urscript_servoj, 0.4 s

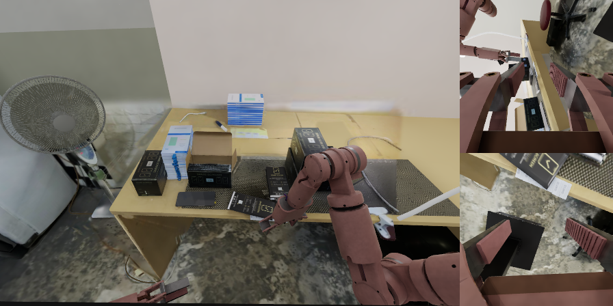R joints -67 113 84 -111 -15 122 -1, 385 -146 90, 16 5 -99, 32 -95 0, 81. L joints -35 -98 112 -112 86 -37 36, 223 131 77, 42 -87 -25, -10 23 -97, 40. Torso joints 140. Base. Camera 58 0 688, 76 1 -65, 1 -100 -1
servoj([-1.1755, 1.9742, 1.4673, -1.9401, -0.2539, 2.1361, -0.0146]) # right
rq_move(0) # right
servoj([-0.6161, -1.7087, 1.9551, -1.9528, 1.4962, -0.6449, 0.6243]) # left
rq_move(130) # left
set_torso([0.140])
set_base([0.000, 0.000, 0.0000])

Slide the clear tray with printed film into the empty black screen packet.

set_base([0.020, 0.004, -0.0020])
